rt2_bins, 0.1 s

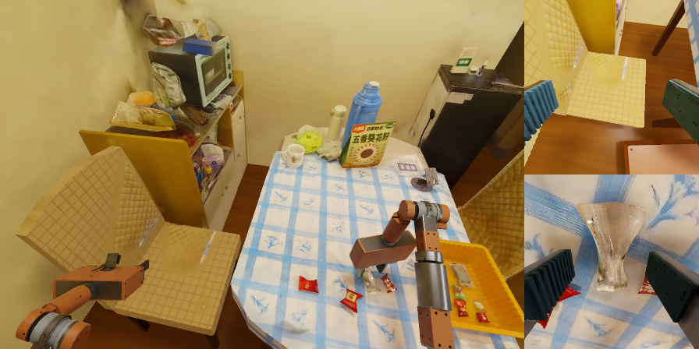R 438 -333 49, 0 1 -100, 19 -98 -1, 60. L 409 380 127, 73 -1 -68, -1 -100 0, 88. Base. Camera 60 2 791, 74 0 -67, 0 -100 0

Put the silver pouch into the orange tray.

0 128 128 123 128 128 128 80 128 128 128 128 128 128 0 128 128 128
